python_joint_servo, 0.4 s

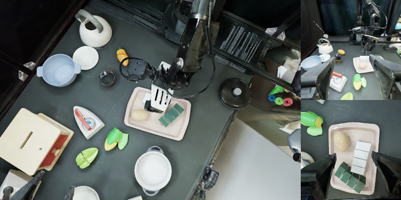R joints 16 -4 37 -32 46 115, -27 -116 91, 30 33 -90, 26 -93 -26, 68. L joints 8 -52 74 5 -21 -4, 37 178 260, 10 -99 -2, -99 -10 1, 68. Camera -101 10 698, 11 -20 -97, -87 -49 0
right.servo_j([0.282, -0.064, 0.645, -0.557, 0.799, 2.009])
right.gripper.move(0.068)
left.servo_j([0.138, -0.914, 1.297, 0.081, -0.364, -0.077])
left.gripper.move(0.068)

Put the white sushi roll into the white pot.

right.servo_j([0.298, 0.019, 0.516, -0.430, 0.991, 1.983])
right.gripper.move(0.061)
